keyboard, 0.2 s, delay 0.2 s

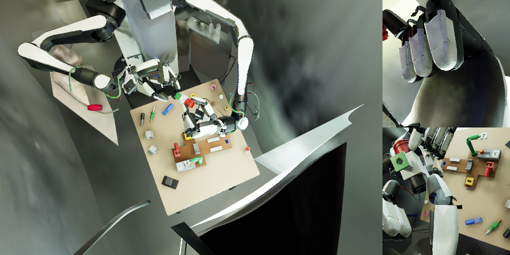R -70 1123 460, 62 75 -22, -70 40 -59, 40, tips 43 106 67, 46 41 73, 22 75 5, 35 74 -9, 46 75 -28. L -7 1133 421, -23 -83 51, -68 -24 -69, 28, tips 39 -100 72, 39 -45 74, 22 -73 14, 36 -74 -2, 51 -73 -16. Camera 1452, 0 96 28, 100 0 0

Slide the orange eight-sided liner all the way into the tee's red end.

R> d1 r3 w1 k3 q3 z6 L> r1 w1 x15
